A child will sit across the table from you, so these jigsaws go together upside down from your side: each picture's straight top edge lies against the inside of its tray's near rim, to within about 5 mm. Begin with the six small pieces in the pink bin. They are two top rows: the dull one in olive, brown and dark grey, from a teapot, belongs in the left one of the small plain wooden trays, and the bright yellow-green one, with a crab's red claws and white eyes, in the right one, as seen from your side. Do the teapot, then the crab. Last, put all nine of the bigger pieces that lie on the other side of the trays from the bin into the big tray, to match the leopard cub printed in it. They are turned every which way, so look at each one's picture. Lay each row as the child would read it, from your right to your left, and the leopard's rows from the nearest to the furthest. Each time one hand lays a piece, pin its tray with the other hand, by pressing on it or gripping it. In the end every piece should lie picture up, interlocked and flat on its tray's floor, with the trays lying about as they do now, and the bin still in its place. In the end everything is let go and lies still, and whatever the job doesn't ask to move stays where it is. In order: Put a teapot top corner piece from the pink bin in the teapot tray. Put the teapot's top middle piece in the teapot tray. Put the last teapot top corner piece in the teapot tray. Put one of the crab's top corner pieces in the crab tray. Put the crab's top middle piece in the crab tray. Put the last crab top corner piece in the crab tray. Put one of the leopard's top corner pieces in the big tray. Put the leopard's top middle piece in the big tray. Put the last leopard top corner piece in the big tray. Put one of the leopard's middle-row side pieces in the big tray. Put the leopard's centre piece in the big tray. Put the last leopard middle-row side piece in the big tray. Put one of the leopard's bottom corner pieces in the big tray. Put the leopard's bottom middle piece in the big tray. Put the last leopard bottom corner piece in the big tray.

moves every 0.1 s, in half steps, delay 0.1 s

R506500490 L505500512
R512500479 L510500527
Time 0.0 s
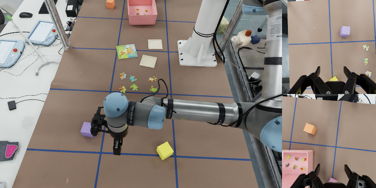C555 R480705718498600500494500600087 L483703327498600498508502600088

R533500447 L526500563
R550500418500502500500 L539500599
R574500381500504500500 L557500644
R592500350501506498500 L572500678501498498500
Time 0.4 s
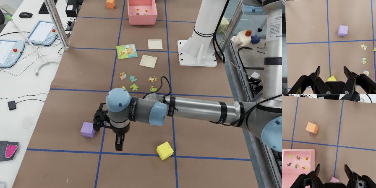C555 R483705713498600500495500600087 L486703334498600498508502600088

R607500328501508498500 L583500703
R616500313501508498500 L588498718
R622504307499508497500 L592498724
R624508303498510499500 L594498728503498499500
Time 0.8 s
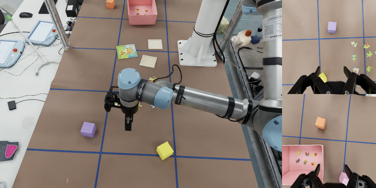C555 R494706694499600500497500600087 L494703357498600498507502600088

R623522305498510499500 L595500731
R623536305500510500500 L595500731503496499500
R611548321500508500500 L595510731
R601554339500506500500 L596520729
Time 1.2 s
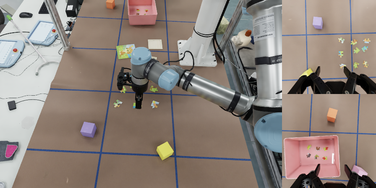C555 R509708670500600500501500600087 L505704384499600499507501600088

R583552370 L592538727501496498500
R566546395 L592554724
R548534426 L586564710
R534526446 L581568695503498499500
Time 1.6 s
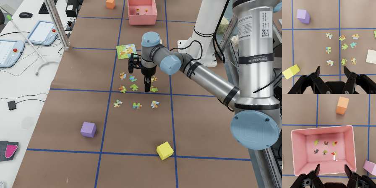C555 R519714654500600500503500600087 L516708411499600499505501600088

R522516466 L568560662
R512510479 L555552632
R506504490 L541538596
R503502495 L528530567
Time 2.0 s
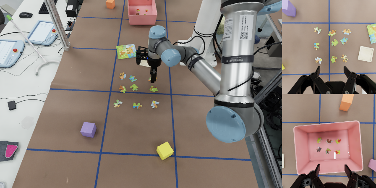C555 R522717649500600500504500600087 L524715432500600500504500600088

L517520542
L511512525
L506506513
L503504506
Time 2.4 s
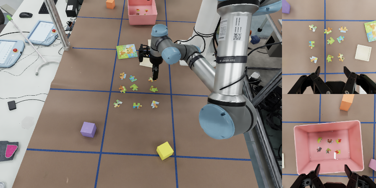C555 R523717648500600500504500600087 L527718438500600500504500600088

hold
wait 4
R497510498500506500500 L496502511
R494520494500510500500 L491506523501502498500
R487548490500530500500 L481516556508512491500
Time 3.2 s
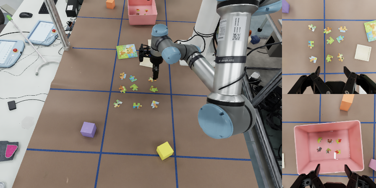C555 R523717648500600500504500600087 L527718439500600500504500600088

R481572484500550500500 L470524587515524486500
R474606480500578500460 L456536627527542477460
R471632478500602500460 L444544660538556471460
R474642480500600500460 L436550685548568470460
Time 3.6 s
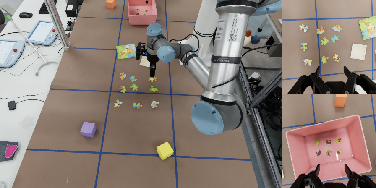C555 R521725647499600500523500597087 L524722448506600505513494599088

R478644482500592500490 L432552701555574469490
R485626486500564500460 L430560704563576472460
R491608492500542500472 L431568703566576474460
R494582494500522500487 L441584674564568477460
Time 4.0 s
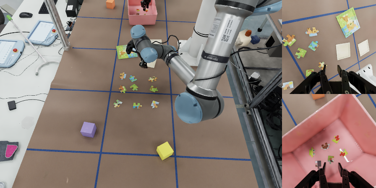C555 R518741644500600500557500582048 L517729471523595522538471588047

R497562498500512500487 L450600642561562482460
R498540499500506500493 L464598597546546488472
R498524499 L478594561535532492486
R500514500 L488574532521518496500
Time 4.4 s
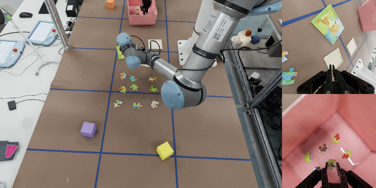C555 R517749644500600500563500578035 L510740490538585537555448565007

R500508500 L497558517511510497500
R500504500 L499538509505506499500
L500522504
L501512503
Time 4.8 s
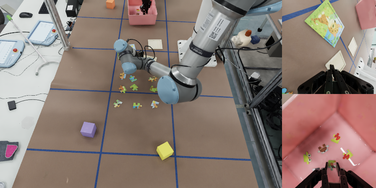C555 R517751644500600500563500578035 L509748493541582540558443559005

L502504501
hold
hold
hold
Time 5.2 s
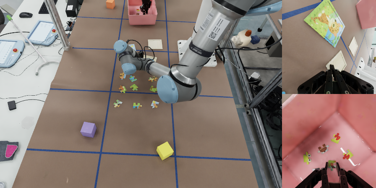C555 R517751644500600500563500577035 L509749493541582540558443558005

hold
R500502500 L500502500
R500504500 L500504500
R500506500 L500506500
R500506500 L498508499
R500506500 L497508501
R500504500 L497508501
L497506501
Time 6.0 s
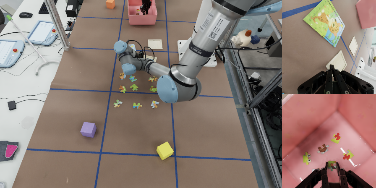C555 R517751644500600500563500577035 L510750493542582540558442557005

R500504500 L500506500
L500504500
hold
R500504500 L498504499
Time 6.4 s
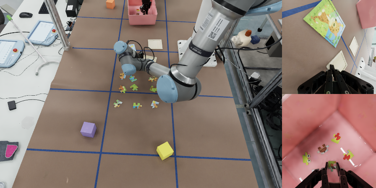C555 R517752644500600500563500577035 L510751493542582540558442557005

L498504499
L498504499
R500502500
R502502501 L499504497
R502502501 L499504497
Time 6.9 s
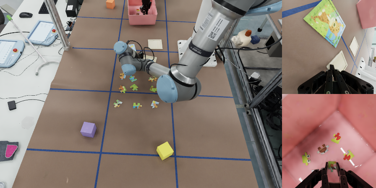C555 R517752644500600500563500577035 L509751493542582540558442557005

L500504496
L500506496
R502502504 L500506496
R502502504 L500506496
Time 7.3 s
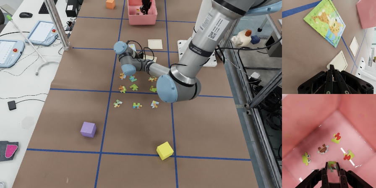C555 R517752644499600500563500578035 L509751493542582540558442557004

R502502504 L500506496
R502502504 L500506496
R502502504 L500506496
R502502504 L500506496
R502502504 L500506496
R502502504 L500506496
R502502504 L500506496
R502502504 L500506496
R502502504 L500506496
R502502504 L500506496
R502502504 L500506496
R502502504 L501506494
R502502504 L501506494
R501498503 L501506494
R500492500 L500506496
R500492500 L500506496
R500494500 L500506496
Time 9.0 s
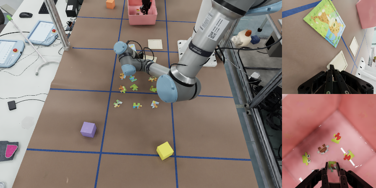C555 R517752644499600500563500578035 L509751493542582540558442557004

R500494500 L501506494
R499496502 L501506494
R499498502 L501506494
R499500502 L500506496
L500506496
L500506496
L501506494
L501506494
L501506494
L501506494
L501506494
L500506496
L500506496
L500506496
L501506494
L501506494
L501506494
R500500500500500500490 L501506494
R500500500500500500490 L501506494
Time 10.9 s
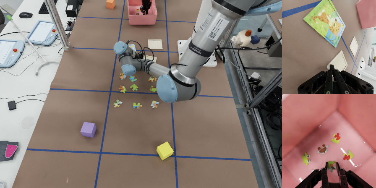C555 R517752644500600500563500577035 L509751493542582540558442557004

R500500500500500500490 L501506494
L500506496
R500500500500500500495 L500506496
L500506496
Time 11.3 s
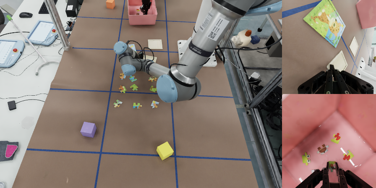C555 R517752644500600500563500577027 L509751493542582540558442557004

L501506494
L501506494
L501506494
L501506494
L501506494
L501506494
L501506494
L501506494
L501506494
R500486500 L500506496
R500472500 L501506494
R500430500500502500490 L501506494
R498392499500504500490 L501506494
R500350484500526500490 L501506494
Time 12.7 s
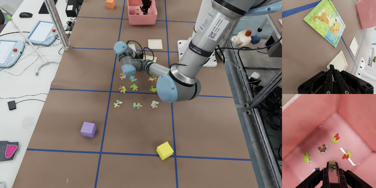C555 R517749644500600500563500577027 L509751493542582540558442557004

R504316470500546500490 L501506494
R509328422498574499490 L501506494
R513350378498594499490 L501506494
R518396334498608499490 L501506494
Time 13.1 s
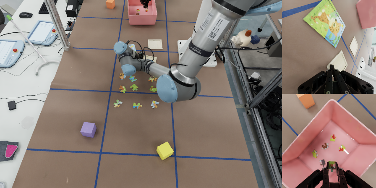C555 R517730640500600500575500566027 L509751493542582540558442557004

R520434303500616500490 L501506494
R523466285500620500490 L501506494
R525484274500624500490 L501506494
R526498268500624500490 L501506494
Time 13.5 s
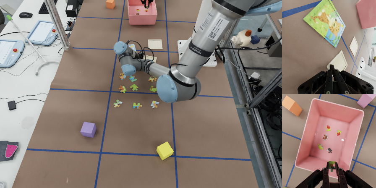C555 R519720619500600500597500524027 L509751493542582540558442557004

R526508265500624500490 L501506494
R526522265500624500490 L501506494
R526534268500626500490 L501506494
R526544268500626500490 L501506494
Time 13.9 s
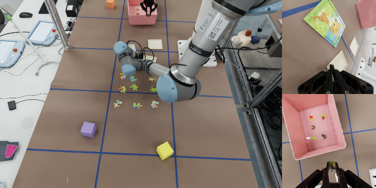C555 R522721591500600500596500473027 L509751493542582540558442557004

R525550269500626500490 L501506494
R525556269500626500490 L501506494
R525558269500626500490 L501506494
R527560270500626500490 L501506494
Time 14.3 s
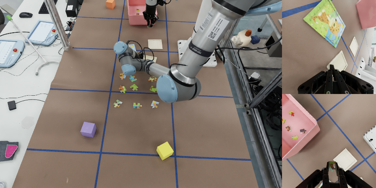C555 R525727564500600500569500428027 L509751493542582540558442557004

R527560270500624500490 L501506494
R527560270498624499490 L501506494
R525560269498624499490 L501506494
R524564283498608499490 L501506494
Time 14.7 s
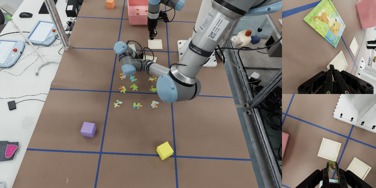C555 R527734537500600500524500403027 L509751493542582540558442557004

R524568296500594500490 L501506494
R520570338500566500490 L501506494
R517570376500544500490 L501506494
R512562419500526500490 L501506494
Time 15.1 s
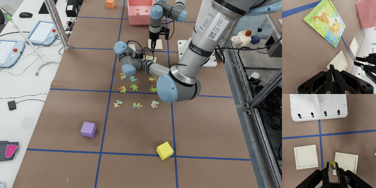C555 R530742513500600500484500401027 L509751493542582540558442557004

R509552449500514500490 L501506494
R505536471500508500490 L501506494
R505522484 L501506494
R503512490 L501506494
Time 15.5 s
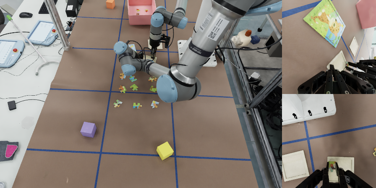C555 R531749506500600500476500403027 L509751493542582540558442557004

R504506493 L501506494
R503502495 L501506494
R503500495 L501506494
R502500497 L501506494
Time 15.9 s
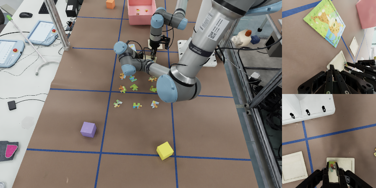C555 R531750506500600500475500403027 L509751493542582540558442557004

L501506494
L501506494
L501506494
L501506494
L501506494
L501506494
R498502499 L501506494
R497504498 L501506494
R497504498 L501506494
R497504498 L501506494
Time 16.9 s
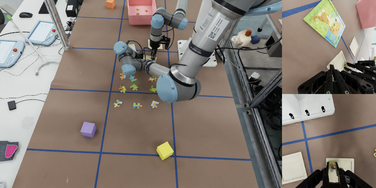C555 R531750505500600500475500403027 L509751493542582540558442557004

R497504498 L501506494
R497504498 L501506494
R498504499 L501506494
L501506494
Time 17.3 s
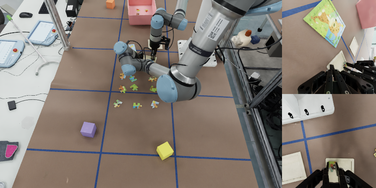C555 R531751505500600500475500403027 L509751493542582540558442557004

L501506494
L501506494
L501506494
L501506494
L501506494
L501506494
L501506494
L501506494
L501506494
L501506494
L501506494
R500500500500500500514 L501506494
R500500500500500500508 L501506494
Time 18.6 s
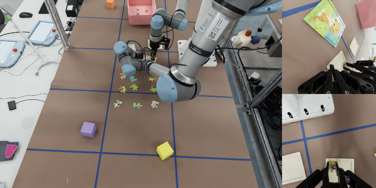C555 R531751505500600500475500403027 L509751493542582540558442557004

R500500500500500500508 L501506494
R500500500500500500508 L501506494
R500500500500500500505 L501506494
L501506494
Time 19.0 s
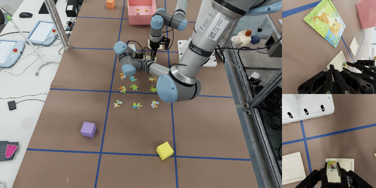C555 R531751505500600500475500403036 L509751493542582540558442557004

L501506494
L501506494
L501506494
L501506494
L501506494
L501506494
L501506494
L501506494
L501506494
R499486502 L501506494
R498472503 L501506494
R493446533500494500500 L501506494
R487424562500490500500 L501506494
